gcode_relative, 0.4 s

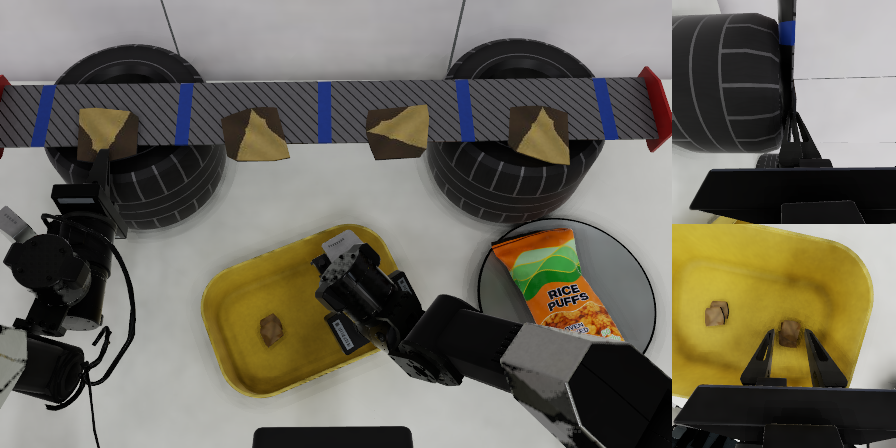R 282 -15 31, 47 31 -82, 57 -82 1, 42. L 408 280 163, 100 2 -1, 1 1 100, 0. Camera 5 -2 851, 42 1 -91, 1 -100 0

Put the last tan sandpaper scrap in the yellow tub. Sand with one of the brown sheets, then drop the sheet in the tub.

T1 G91 G1 X4.0 Y-33.1 Z67.7 A1.4 B-1.5 C-4.4 S0.0
T2 G91 G1 X0.0 Y0.0 Z0.0 A0.0 B0.0 C0.0 S0.0
